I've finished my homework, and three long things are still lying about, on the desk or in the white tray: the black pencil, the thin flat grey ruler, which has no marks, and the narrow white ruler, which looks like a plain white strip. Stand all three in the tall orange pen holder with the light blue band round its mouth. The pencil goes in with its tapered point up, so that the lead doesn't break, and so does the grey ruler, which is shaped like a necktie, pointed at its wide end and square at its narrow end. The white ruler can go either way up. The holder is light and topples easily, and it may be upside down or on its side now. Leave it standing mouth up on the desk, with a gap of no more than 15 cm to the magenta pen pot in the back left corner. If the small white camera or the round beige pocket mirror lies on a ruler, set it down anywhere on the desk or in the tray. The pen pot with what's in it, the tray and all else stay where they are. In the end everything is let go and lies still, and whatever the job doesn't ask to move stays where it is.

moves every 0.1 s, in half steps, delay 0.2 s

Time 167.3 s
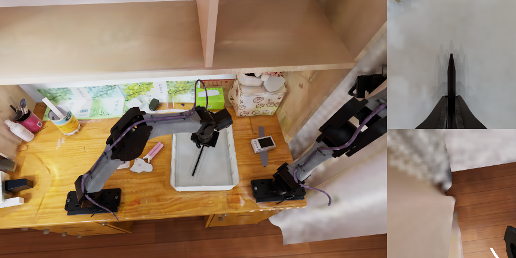C560 R641641360504590544599502486090 L511708354506597523594502467006

R466504440496530501500 L474392520529488483500
R459510427495534503500 L460392520531486483500
R471500443496528499500 L472404520527488484500
R467500450497528497500 L473398526530488481500
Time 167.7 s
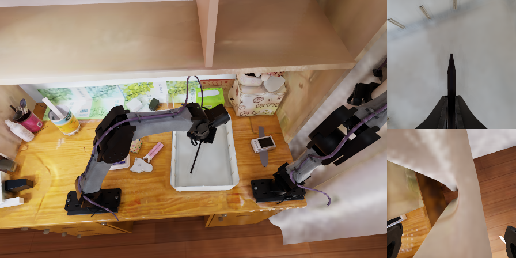C560 R636642350508591541596504473090 L507697354510594532595501470006

R459510452496530501500 L464400528530486481500
R447520443495536505500 L447398528531484483500
R462510455496530501500 L460408525527486482500
R455512459496530501500 L457408532529486483500
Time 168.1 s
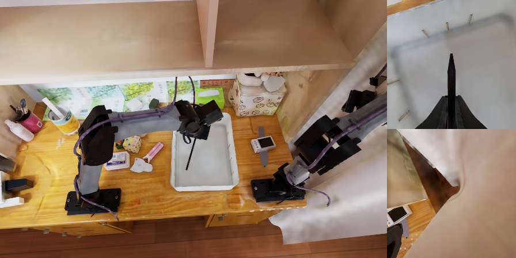C560 R630642344513591539593503462090 L503688355512591540596500472006

R446522463495532503500 L445414535531484483500
R430530459495536505500 L431412536533482484500
R447518472498528501500 L446420532529484485500
R452518477499528504500 L445420535531484483500
